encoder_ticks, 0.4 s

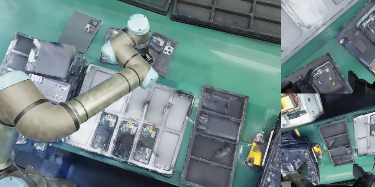R joints 45 -127 110 -94 -71 -42, 374 -327 422, 47 0 -88, -2 100 -1, 88. L joints 77 -52 78 -120 -91 9, 742 226 72, 6 -2 -100, 37 93 0, 70. Camera 295 -78 1383, 22 15 -96, 58 -82 0
2563,609,3296,975,1241,1574,88,2919,1455,2933,683,1013,2154,70

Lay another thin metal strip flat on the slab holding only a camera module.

2563,609,3296,975,1241,1574,88,2792,1481,2870,788,1028,2244,70
